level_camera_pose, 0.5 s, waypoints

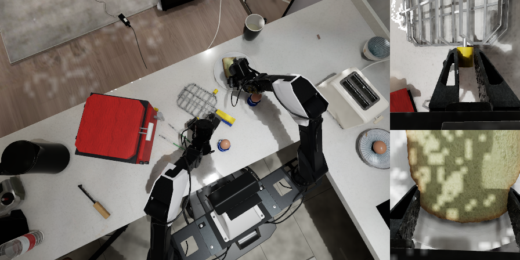R 198 844 395, -5 85 53, 99 0 10, 79. L 10 817 191, -10 69 72, 67 58 -46, 16. Camera 865, 0 98 18, 100 0 0
R549711349495585553599500510079 L502704298490569572567558454016

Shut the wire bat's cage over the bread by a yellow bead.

R546704345490585552598500520074 L494684304490567574568558456012
